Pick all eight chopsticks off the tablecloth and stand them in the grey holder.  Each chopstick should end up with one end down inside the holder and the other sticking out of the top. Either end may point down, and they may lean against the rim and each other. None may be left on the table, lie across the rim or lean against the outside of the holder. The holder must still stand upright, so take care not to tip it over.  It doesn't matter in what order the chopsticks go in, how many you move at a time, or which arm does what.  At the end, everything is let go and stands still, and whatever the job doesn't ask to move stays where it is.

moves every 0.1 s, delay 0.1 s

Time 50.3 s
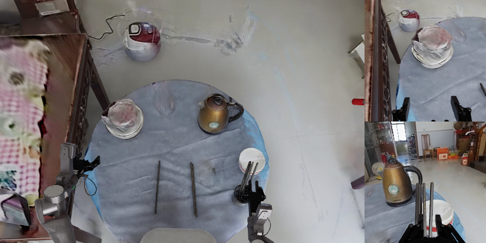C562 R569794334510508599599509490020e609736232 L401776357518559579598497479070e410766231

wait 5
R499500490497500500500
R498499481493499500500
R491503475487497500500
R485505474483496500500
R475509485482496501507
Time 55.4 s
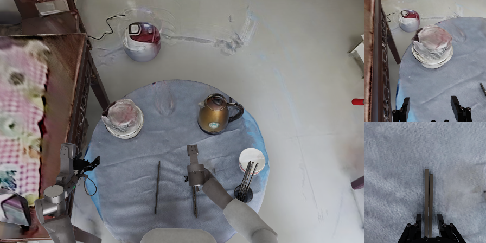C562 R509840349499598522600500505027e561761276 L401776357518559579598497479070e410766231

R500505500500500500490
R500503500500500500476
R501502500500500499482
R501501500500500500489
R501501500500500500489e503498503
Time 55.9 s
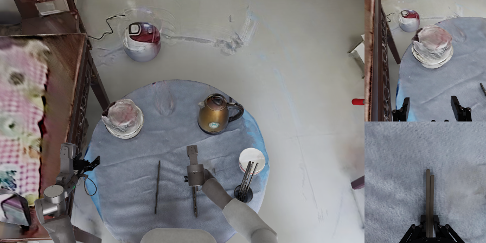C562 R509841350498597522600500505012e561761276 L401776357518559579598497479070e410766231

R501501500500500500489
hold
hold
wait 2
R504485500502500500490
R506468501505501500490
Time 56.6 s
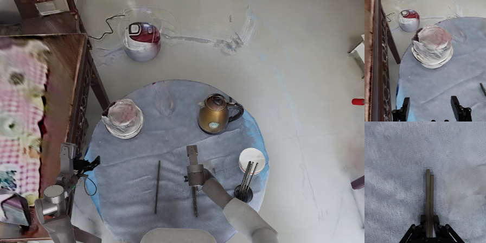C562 R509840350499597523600500505012e563760276 L401776357518559579598497479070e410766231

R511452503512502502490
R516446502517503502490
R524447499520504501490
R523450496520503502490
R525453493519503501490
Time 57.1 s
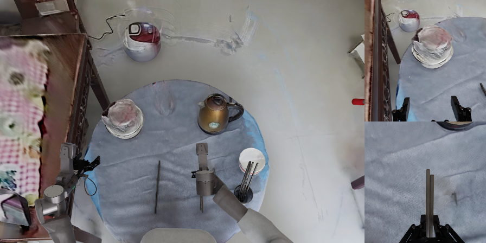C562 R518817352500588547600501500012e576760266 L401776357518559579598497479070e410766231

R526454492519503501490e531492465
R526456489519503501490e529490462
R526458486519504501490
R525460483519504500490
R525461482519503500490
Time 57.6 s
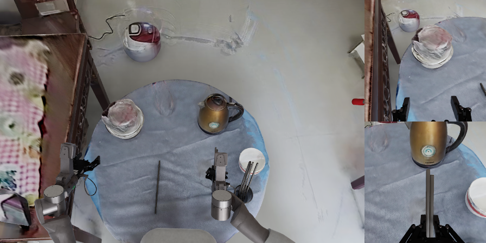C562 R532793349504565576600503492012e592755250 L401776357518559579598497479070e410766231

R525465480518503499490
R527467480518504499490e522476467
R529471479517504499490e520474467
R531475479516504499490
R530481482514503498490
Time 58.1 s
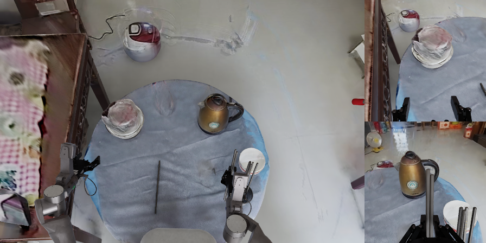C562 R547774342511534593599505486012e604743236 L401776357518559579598497479070e410766231

R529486485512503498490
R518494491507501498490e505487485
R517498494504501499490e503490485
R520497495505502500490
R520497496505502499490
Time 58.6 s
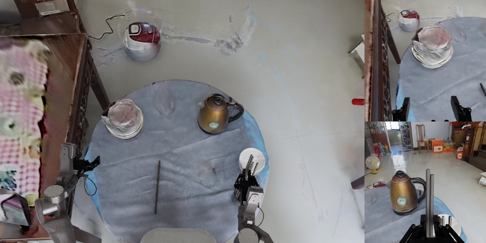C562 R558767337516517597598506483012e610733229 L401776357518559579598497479070e410766231

R514499497503501499490
R511499498502501500490e500495490
R510499499502500500490e498497488
R510501498
R509501499501501500490
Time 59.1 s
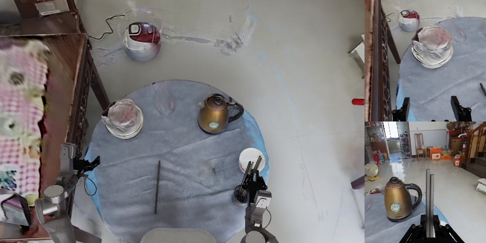C562 R565766336517511598598505482012e611729226 L401776357518559579598497479070e410766231

R507500499
R507499500502501500490
R507500500e497501492
R506500499e496501490
R503500499
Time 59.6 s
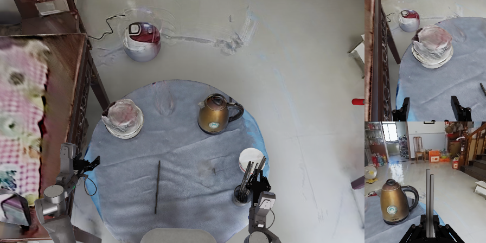C562 R569766336518509598598505482012e611728225 L401776357518559579598497479070e410766231

hold
hold
hold
R498507498
R498515497
R498525496
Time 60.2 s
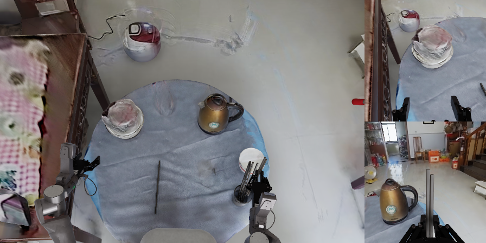C562 R569768336518509598598505481012e610729223 L401776357518559579598497479070e410766231

R498528496501500501490
R498531496
R499530496
R499519498
R499515499
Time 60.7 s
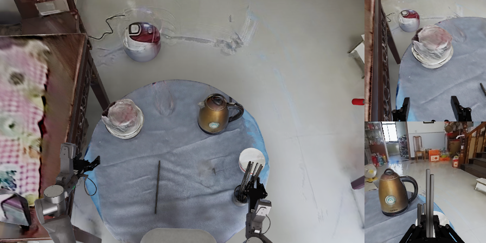C562 R568781334518508598598506482012e605736220 L401776357518559579598497479070e410766231

R499515500
R499516500
R499511500
R499509500
R499508500
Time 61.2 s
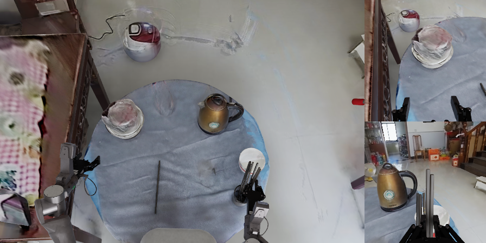C562 R568788333518508598598506481012e602740220 L401776357518559579598497479070e410766231

R499507501
R499507501
R499507500
R499507500
R499504501
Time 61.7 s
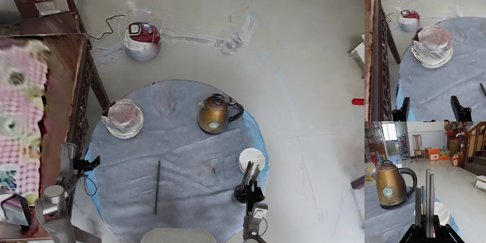C562 R568792333518508598598506481012e600742220 L401776357518559579598497479070e410766231

R499502501500500500515
R499500501500500500515
R499500500500500500513
hold
hold
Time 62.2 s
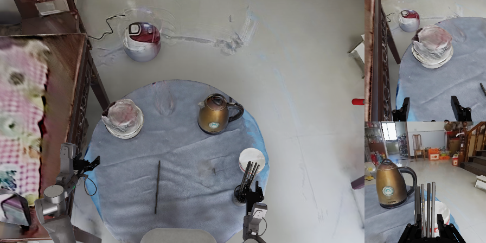C562 R568793333518508598598506481026e600742220 L401776357518559579598497479070e410766231

hold
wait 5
R498499491498499501500
R496498482495498501500
R489501475491496502500
R483503473488494502500
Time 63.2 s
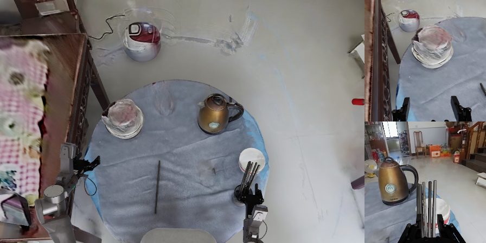C562 R567792329516513598598507483026e602739219 L401776357518559579598497479070e410766231

R474507482487494502500
R468510492487494502500
R465509503489495502500
R466507509490495502500
R466507511491496502500
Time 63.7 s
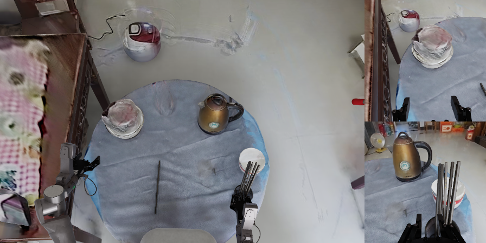C562 R553797324507535594599506491026e604737219 L401776357518559579598497479070e410766231

R467507512492496502500
R466507513492496502500
R466507513492496502500
R466507513492496502500
R466507513492496501500
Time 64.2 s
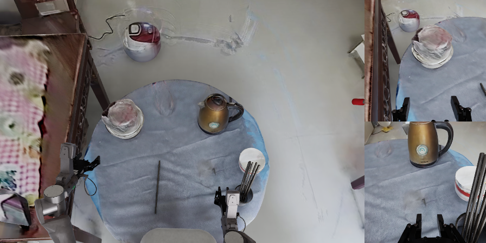C562 R537802329499550587600507497026e597747223 L401776357518559579598497479070e410766231

R467507514491496501500
R467508514491496501500
R468507514492496501500
R467508513492496501500
R467508513492496500500
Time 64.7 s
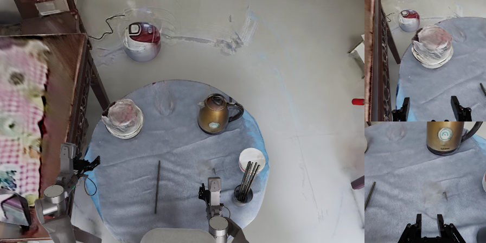C562 R520807334493564577600507504026e585758231 L401776357518559579598497479070e410766231

R467509513491496500500
R467508513491496500500
R468508514492496500500
R467508513492496500500
R467509513491496500500
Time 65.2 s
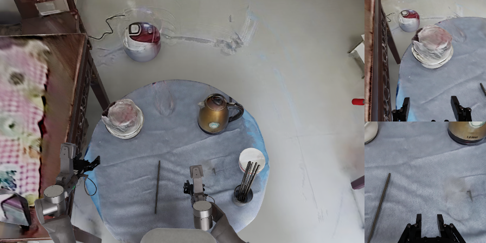C562 R504812339488575565599507510026e570766242 L401776357518559579598497479070e410766231

R466508513491496500500
R468508513491496500500
R468509513491496499500
R469509514491497499500
R467509513491497499500
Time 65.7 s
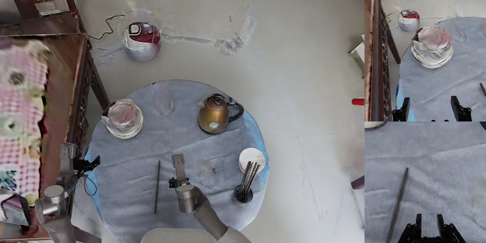C562 R488817344485585550598508516026e554768255 L401776357518559579598497479070e410766231

R468509513491496499500e476491538
R469512512490496499500e480487542
R474513515491495497500
R484508509495497498500
R487510506495497499500
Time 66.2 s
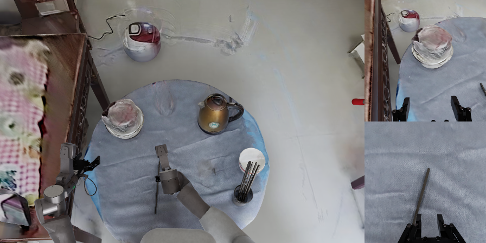C562 R473823349484592535597508521026e541763272 L401776357518559579598497479070e410766231

R488516503493497499500e496486528
R488515504493497498500e496483532
R496509508497498497500
R497508505498498499500
R497509501497499500500
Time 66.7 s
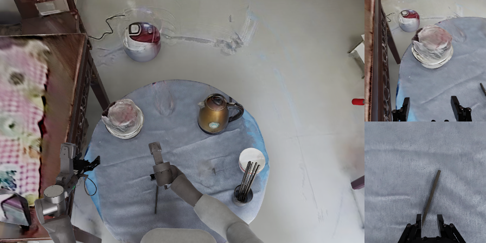C562 R468829351485595526596509525026e538758282 L401776357518559579598497479070e410766231

R500510500497499499500e501490515
R499508500e503489516
R502507504499498498500
R501507502498499499500
R499507501497499499500
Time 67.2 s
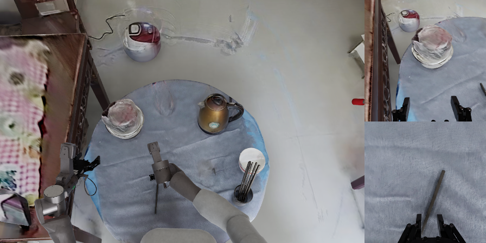C562 R467833351485596522596509526026e537754287 L401776357518559579598497479070e410766231

R499505500
R500502500e502495507
Re504497505
R503501502
R502501501
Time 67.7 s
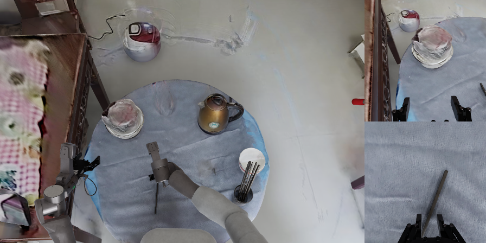C562 R466835351485597519596509527026e536752290 L401776357518559579598497479070e410766231

hold
hold
hold
R500505499
R500509500
R501510500
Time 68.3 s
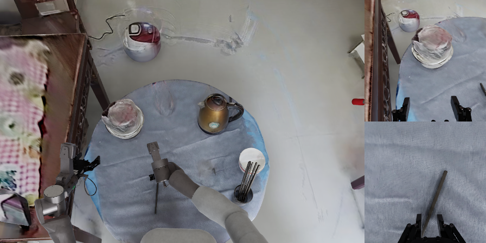C562 R467836351485597519596509527026e536752290 L401776357518559579598497479070e410766231

R499506501
R499505501
R499505501e500495506
R500505500500500500485e501495507
R502503503501500499485
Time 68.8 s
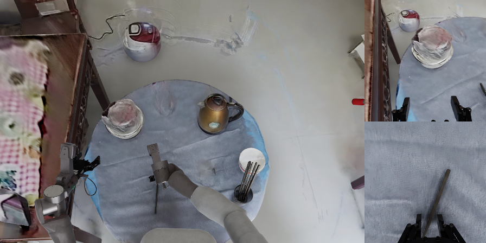C562 R466840351485597519596510527024e535751291 L401776357518559579598497479070e410766231

R502503502501500499486
R500504501500500500494
R500503500500500500489
R501502500500500499491
R501502499500499499494
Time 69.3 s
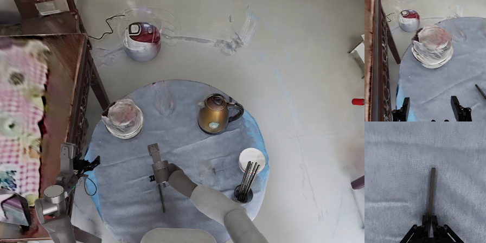C562 R466841352485597519596510526006e535750292 L401776357518559579598497479070e410766231

R501501499500499500495
R502501499500500500495
R502501500500500499495
hold
hold
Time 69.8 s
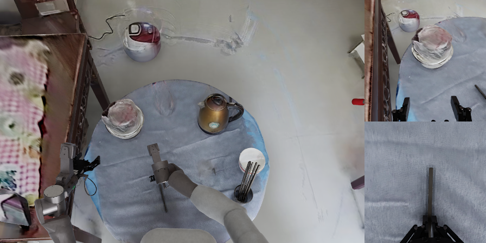C562 R466841352485597519596509527006e535750292 L401776357518559579598497479070e410766231

hold
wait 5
R504487500502501501495
R508472501504502501495
R516459502510504503495
R525453503514506505495
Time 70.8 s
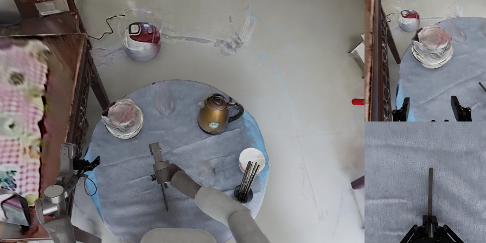C562 R469833352486596525597507525006e542752290 L401776357518559579598497479070e410766231

R534456500516506505495
R537458499517506505495
R539460496516506504495
R542461496516507503495
R541464495516507503495
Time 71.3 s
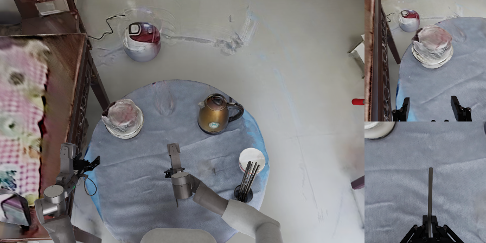C562 R487812354485584553598508516006e566757280 L401776357518559579598497479070e410766231

R540467493515506502495
R539470492513505501495
R538471492513505501495
R537473492513505501495
R535475490513505501495e528492469
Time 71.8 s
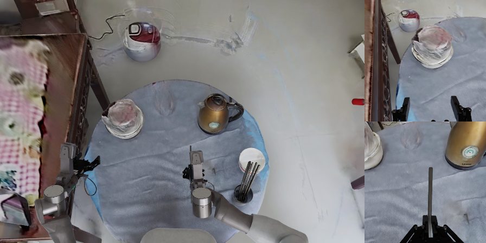C562 R507795352489566574599508507006e585754268 L401776357518559579598497479070e410766231

R534476489512505501495e525492468
R533479487511505501495
R532479488511505500495
R530480488511504500495
R528482488511504500495
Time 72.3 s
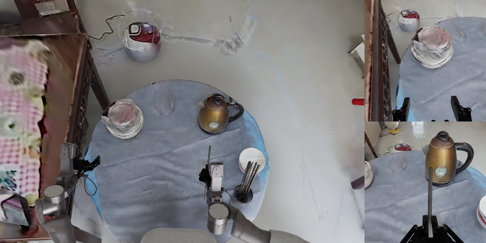C562 R524783348496548588600508500006e598749256 L401776357518559579598497479070e410766231

R528485488510504499495e516487475
R528486487509504499495e514487474
R530486487509504500495
R530488488509504499495
R531488489509504499495
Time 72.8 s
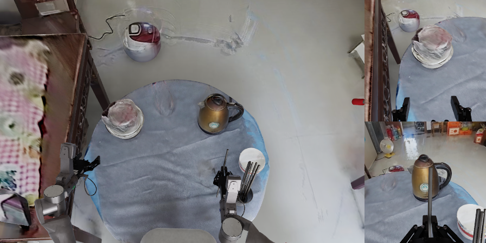C562 R538775342504530595599508494006e606741246 L401776357518559579598497479070e410766231

R531490490509503499495e513480482
R531491491509503498495e511482482
R521498493504502499495
R518499494503502499495
R519496496504502500495
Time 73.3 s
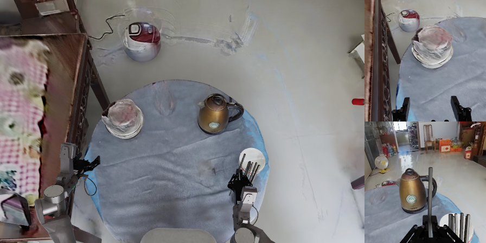C562 R551771339509517598599508490006e612732240 L401776357518559579598497479070e410766231

R519498496504502499495e504491490
R513498498503501499495e501496488
R511500497502501500495
R510499498
R509499499502501499495
